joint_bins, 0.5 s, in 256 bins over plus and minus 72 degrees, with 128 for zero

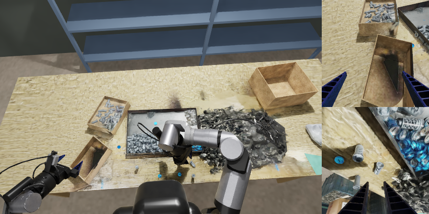R joints -117 -51 97 -102 -115 93 -71, 297 -178 67, -17 -30 -94, 79 -61 5, 29. L joints 46 66 58 -123 109 51 117, 335 414 133, 74 -32 -59, -38 -93 2, 103. Camera 62 -37 1105, 48 -1 -88, -7 -100 -2

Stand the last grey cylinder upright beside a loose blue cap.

131 123 129 132 125 126 132 74 128 128 128 128 128 128 128 255
